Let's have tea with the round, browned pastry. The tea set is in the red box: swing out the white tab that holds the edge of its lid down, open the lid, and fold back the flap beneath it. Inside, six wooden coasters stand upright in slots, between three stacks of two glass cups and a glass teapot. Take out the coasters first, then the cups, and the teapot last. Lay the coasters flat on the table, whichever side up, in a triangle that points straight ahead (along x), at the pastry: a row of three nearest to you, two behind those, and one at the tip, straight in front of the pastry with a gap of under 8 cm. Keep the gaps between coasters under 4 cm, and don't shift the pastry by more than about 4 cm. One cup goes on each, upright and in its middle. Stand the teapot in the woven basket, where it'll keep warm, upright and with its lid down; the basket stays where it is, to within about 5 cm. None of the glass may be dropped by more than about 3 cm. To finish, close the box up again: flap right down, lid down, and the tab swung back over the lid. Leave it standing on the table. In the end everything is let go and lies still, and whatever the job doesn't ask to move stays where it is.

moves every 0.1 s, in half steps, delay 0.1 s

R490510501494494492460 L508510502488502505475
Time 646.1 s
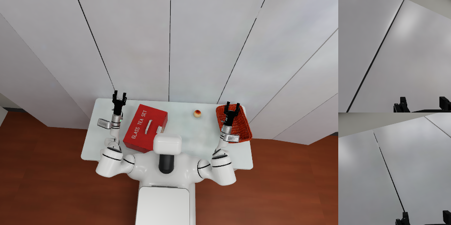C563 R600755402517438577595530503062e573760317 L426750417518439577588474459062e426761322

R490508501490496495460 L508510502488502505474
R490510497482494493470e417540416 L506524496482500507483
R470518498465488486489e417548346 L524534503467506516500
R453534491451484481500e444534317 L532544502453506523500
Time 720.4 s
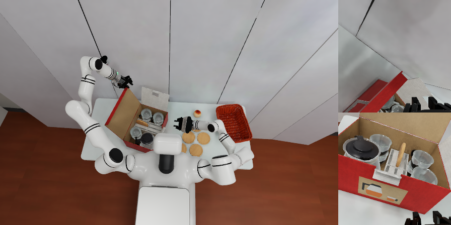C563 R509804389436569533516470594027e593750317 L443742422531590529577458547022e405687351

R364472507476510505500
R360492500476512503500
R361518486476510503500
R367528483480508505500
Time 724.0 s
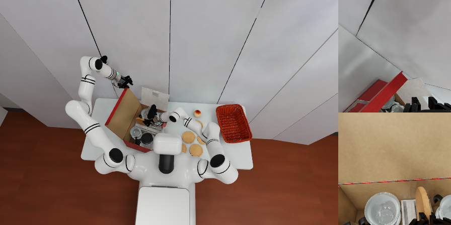C563 R458803392436574522533501594007e556741345 L443742422531590529577458547022e405687351

R508414500e526444537
R532434504508496500494
R550454505510494499494
R591474507512492499494
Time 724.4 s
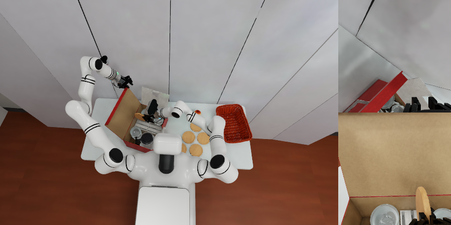C563 R463787392436573523530496595007e566733349 L443742422531590529577458547022e405687351

R611472510514490501494
R633486513514494499494
R637494510514494499494
R638510504514494499494
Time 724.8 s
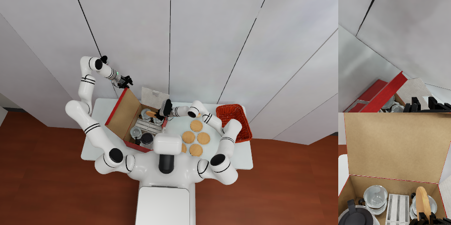C563 R486782394433570527522484596007e585733342 L443742422531590529577458547022e405687351

R638520502514496499494
R634536493514496497494
R630544489516498497494
R623556479516500497494
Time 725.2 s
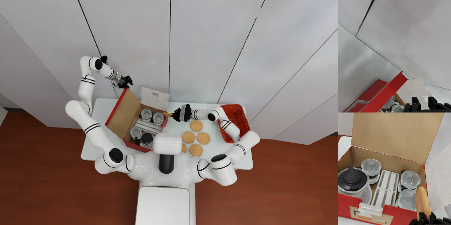C563 R513788394433567533516470594007e602735326 L443742422531590529577458547022e405687351

R621560473516500497494
R614564462518502495494
R612566456518506493494
R605566440520508491494
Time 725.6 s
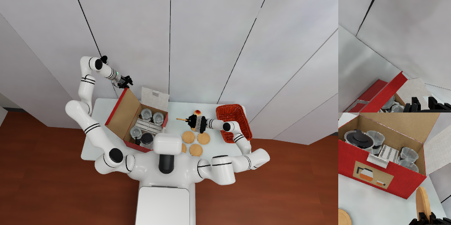C563 R533798389436564541512456589007e608738306 L443742422531590529577458547022e405687351

R603564436522510491494
R594560423521512489494
R592554419523516487494
R585544409525518481494
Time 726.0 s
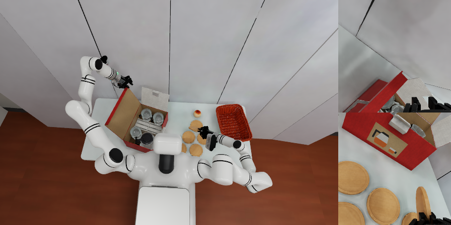C563 R557812374446561558509435576007e602742276 L443742422531590529577458547022e405687351

R583540403525522479494
R572528394525524473494
R566522388524530471494
R547514405520528471494
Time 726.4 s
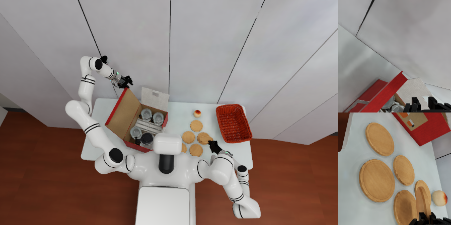C563 R574818354470557576499420560007e580743252 L443742422531590529577458547022e405687351

R534510422517530475494
R517512453513520481494
R510524471508516492494
R502530494506508498494
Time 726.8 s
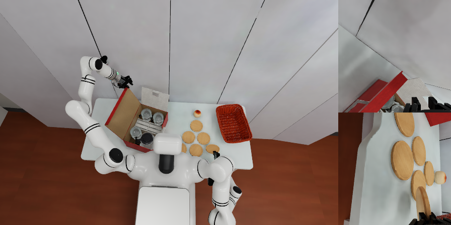C563 R579821343489555583493416554007e559743245 L443742422531590529577458547022e405687351

R498536502
R496518508e515510509
R496500508e516500499
hold
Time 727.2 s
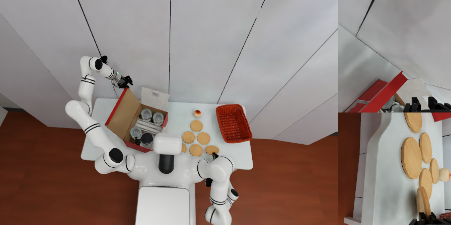C563 R579827342491553584494415553007e556746248 L443742422531590529577458547022e405687351

hold
hold
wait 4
R500514500500500500522
R500528498500500500522
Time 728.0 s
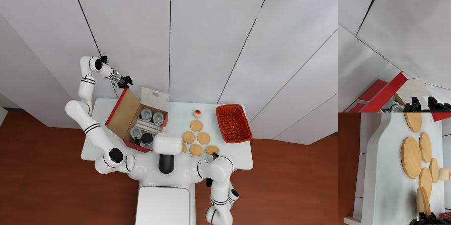C563 R579827342491553584494415553009e557746247 L443742422531590529577458547022e405687351

R499520484500500502517
R499504474
R504488462
R506474456e506468470
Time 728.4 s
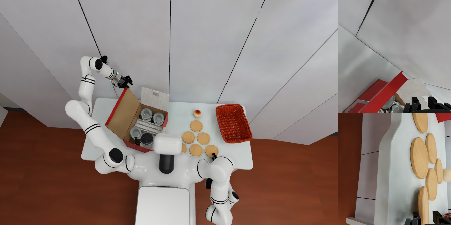C563 R579830338490553584495415553027e557747248 L443742422531590529577458547022e405687351

R503466474498500502500e512464467
R501470490496500504500
R491482525495500512500
R483500549489498519500
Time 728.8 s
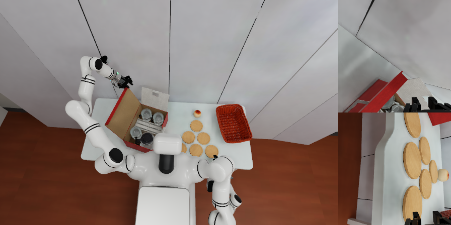C563 R579824335489554584498416554027e560742244 L443742422531590529577458547022e405687351

R471500588487496525500
R464500608486496529500
R457494621485496527500
R455494625483496525500
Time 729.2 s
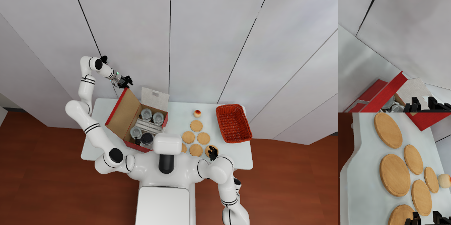C563 R570825355475559576520426564027e581742253 L443742422531590529577458547022e405687351

R450494617485496519500
R476490579492496506500e610478614
R470484578494496506500
R477494555494498506500
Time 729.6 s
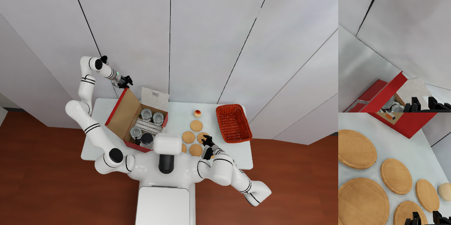C563 R561826370467563570530436571027e604739274 L443742422531590529577458547022e405687351

R471478588492500504500
R441488595479508515500e515446707
R412466613477510515500
R404456611477512513500
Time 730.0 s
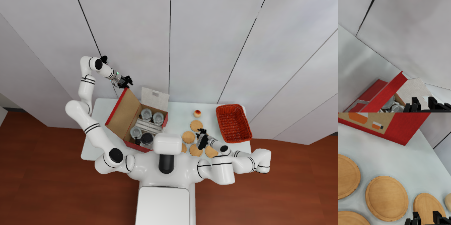C563 R552825385464569563537449577027e612729310 L443742422531590529577458547022e405687351

R384448582473512514500
R384438573479514515500
R420456538491506511500
R469482516
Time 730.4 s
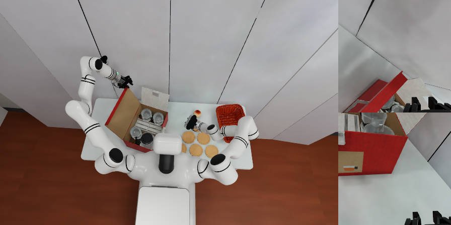C563 R532816400463575555550466580027e599715341 L443742422531590529577458547022e405687351

hold
hold
R496500496
R496500496
R496500498
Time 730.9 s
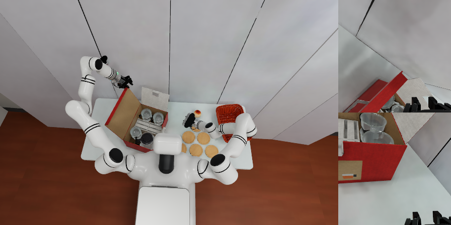C563 R531815401463575554550467580027e596713344 L443742422531590529577458547022e405687351

hold
hold
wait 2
R496498500500498502500e500498500
R478486505500498506500e500496502
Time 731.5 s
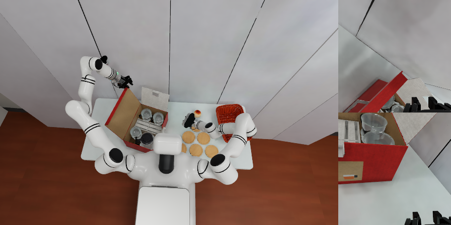C563 R530815401462575554550467580027e596713344 L443742422531590529577458547022e405687351

R457468510501494514500e498492504
R435450512501490520500e496488506
R422440508501486522500e494484506
R412430503499484526500e492482508
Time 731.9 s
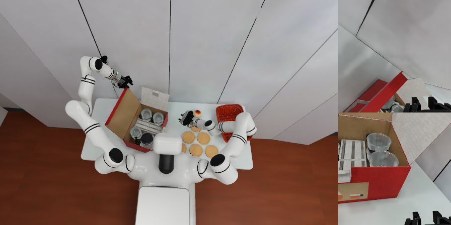C563 R520808402452571552549473583027e595712345 L443742422531590529577458547022e405687351

R407426493497480526500e492480508
R411426481495478522500e490478509
R416430471493476516500e490476509
R428436462489474513500e490474509
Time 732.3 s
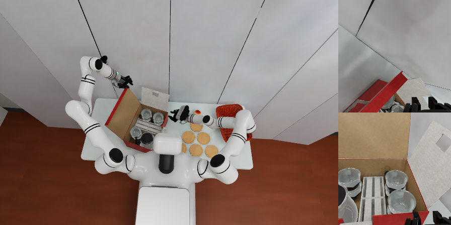C563 R501794399433562541542485589027e594708346 L443742422531590529577458547022e405687351

R444446457486476507500e490474509
R464460456486478499500e490474507
R480472461487478491500e490476507
R500484470489484485500e490476507
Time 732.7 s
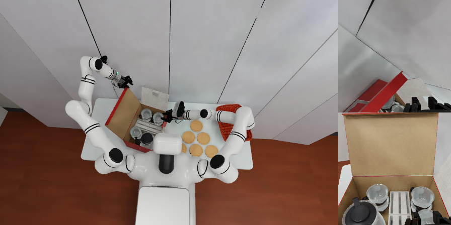C563 R491784390426563523528498596027e591703348 L443742422531590529577458547022e405687351

R515492479491490480500e490474505
R525494489493494476500e490476505
R532496502495498476500e490478505
R539498510497500476500e492480502
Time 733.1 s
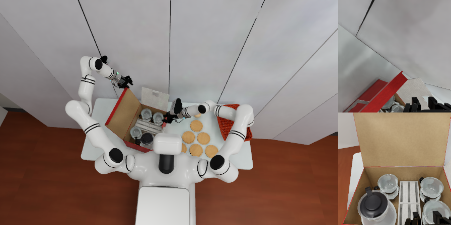C563 R494782386434574513523503597027e590698349 L443742422531590529577458547022e405687351

R539498514499504478500e492484502
R533496518501506482500e494486502
R525498515501504488500e496490500
R515496511502502494500e498494500
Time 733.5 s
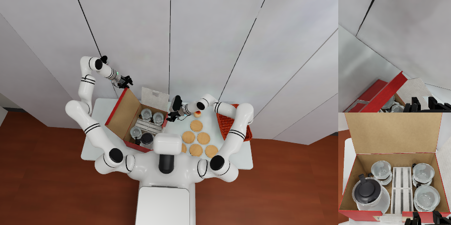C563 R501782389446583514527501596027e588695350 L443742422531590529577458547022e405687351

R506498506e500496500
R502498504
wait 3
R488510505500500496493
R474522507500500494493
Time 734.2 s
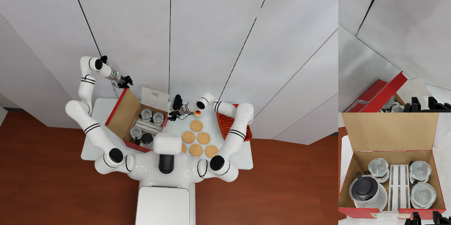C563 R502782390448584515528500596027e586695350 L443742422531590529577458547022e405687351

R452542509498496492495
R439556513497496488500
R430562508495494486500
R426562506495494488500
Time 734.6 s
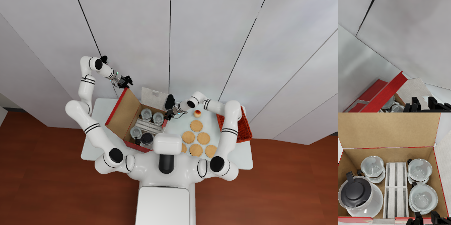C563 R492792394455588513527499596021e572700356 L443742422531590529577458547022e405687351

R444552501495496490500
R458542494496494492500
R478522495
R490508493
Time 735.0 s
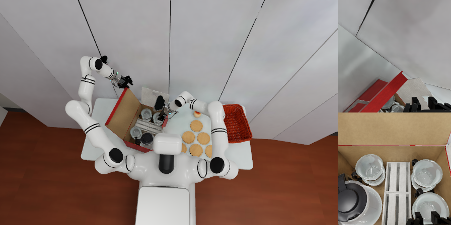C563 R484800395459591511525500597021e559705358 L443742422531590529577458547022e405687351

R498502496
hold
hold
R492516500
R486532503
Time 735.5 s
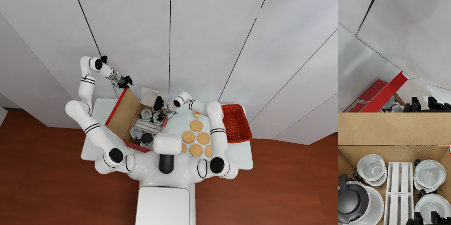C563 R483801395459591510524500597021e557707358 L443742422531590529577458547022e405687351

R478548501
R474558499
R480550495
R490540493
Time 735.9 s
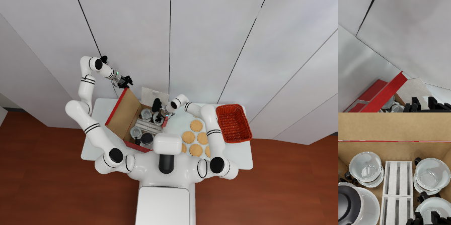C563 R480809397460591511524499597021e551713357 L443742422531590529577458547022e405687351

R496530498
R498530496
R498518496
R500506498
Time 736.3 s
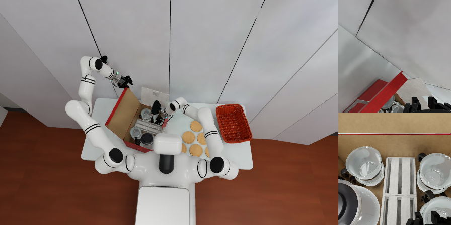C563 R479815396459591510524500597021e549718355 L443742422531590529577458547022e405687351

hold
hold
R500500500500502500479
R500500500500502500479
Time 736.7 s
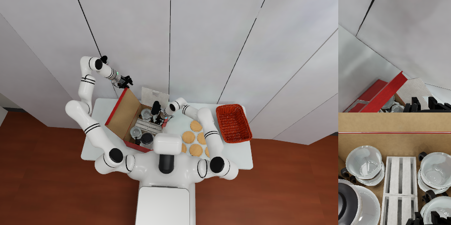C563 R478816396459591510524500597016e548718355 L443742422531590529577458547022e405687351

R502502500500500500490
hold
hold
hold
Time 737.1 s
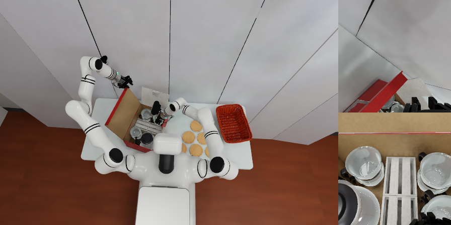C563 R479816396459591510525500597005e549717356 L443742422531590529577458547022e405687351

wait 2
R500478500
R500456500
R498420506
R498400508
R502406508
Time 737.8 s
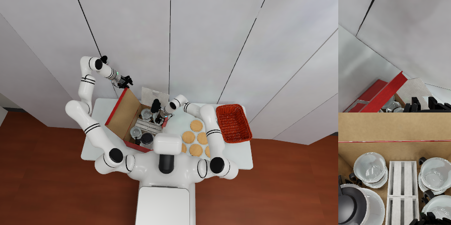C563 R479803395460591509525501597005e552710357 L443742422531590529577458547022e405687351

R506424506
R526448491
R541458480
R577470474
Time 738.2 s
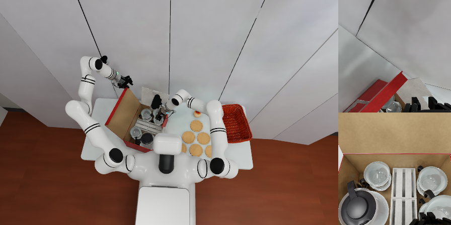C563 R482793392459591509524501597005e559701358 L443742422531590529577458547022e405687351

R599474473
R617494486
R622510497e610508466
R625536507e600530462
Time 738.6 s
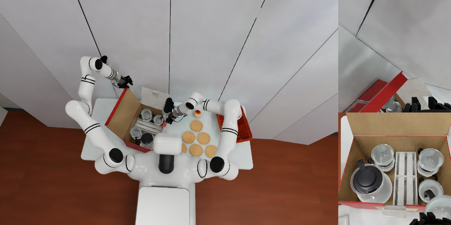C563 R501791386459591509523501597005e578696354 L443742422531590529577458547022e405687351

R621552509
R617560512
R611562512
R609566512
